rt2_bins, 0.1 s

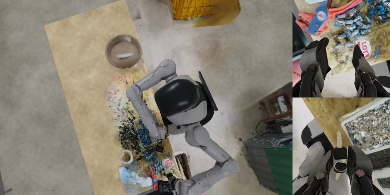R 194 196 92, -11 27 -96, 82 -52 -24, 21. L 283 475 166, 43 -17 -88, -38 -93 0, 35. Camera 279 64 1465, -6 -16 -99, -94 35 0

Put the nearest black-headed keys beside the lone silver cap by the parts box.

0 128 144 124 129 130 124 255 128 128 128 128 128 128 179
